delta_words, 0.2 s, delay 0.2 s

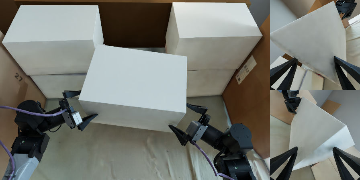R 162 587 254, -80 5 60, 43 -65 63, 90. L -153 581 297, 87 6 49, 33 66 -67, 90. Camera 941, 1 85 52, 100 -2 0

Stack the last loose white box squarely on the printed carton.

R left 14 up 8 away 38 tipaway 2 ccw 3 tipright 2 L right 7 down 7 away 25 tipnear 1 cw 6 tipright 1 open 1
